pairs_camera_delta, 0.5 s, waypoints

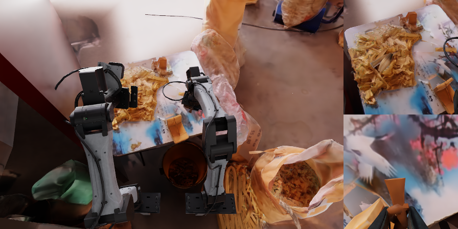R 96 -35 1011, -4 32 95, 95 30 -6, 18. L -172 -83 702, 8 -37 92, 99 10 -5, 98. Camera 974, 0 -48 -88

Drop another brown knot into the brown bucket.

R: position x=-2 y=+120 z=-75 rotation rx=-1.1 ry=-11.2 rz=-31.4 grip=-5 | L: position x=+0 y=+0 z=+0
